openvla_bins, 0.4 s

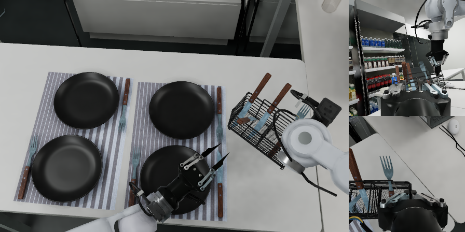R 344 69 997, 29 10 95, 75 59 -29, 3. L 122 89 962, 76 -64 13, 65 74 -17, 30. Camera 1102, 0 -44 -90

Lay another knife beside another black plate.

128 128 128 128 128 128 0 132 115 125 116 146 103 87
